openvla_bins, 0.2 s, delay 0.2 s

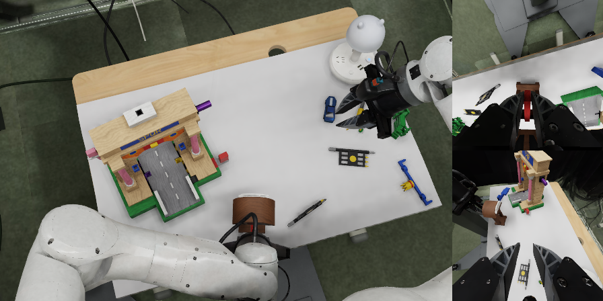R 240 -67 1033, -60 31 74, -9 -94 32, 23. L 59 194 1118, 2 -7 100, -100 -3 2, 10. Camera 1230, 0 -32 -95

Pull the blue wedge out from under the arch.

128 128 128 128 128 128 77 128 129 132 128 128 128 0
